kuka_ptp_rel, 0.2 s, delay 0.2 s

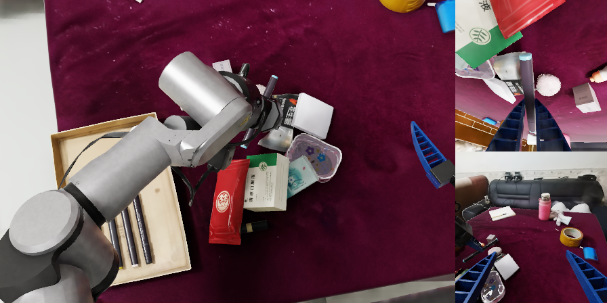R joints 28 -8 -31 -132 97 -51 34, 344 -307 255, 93 28 -24, 29 -96 -3, 102. L joints -68 23 -64 -66 -113 -57 75, 463 -56 89, 19 -35 -92, 63 76 -16, 14. Camera 166 64 1010, 24 -5 -97, -20 -98 0

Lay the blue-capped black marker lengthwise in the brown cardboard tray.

L: PTP_REL {A1 3.68, A2 7.23, A3 -0.65, A4 -13.29, A5 -5.48, A6 -5.14, A7 -14.62}
L: GRIP(6.6)
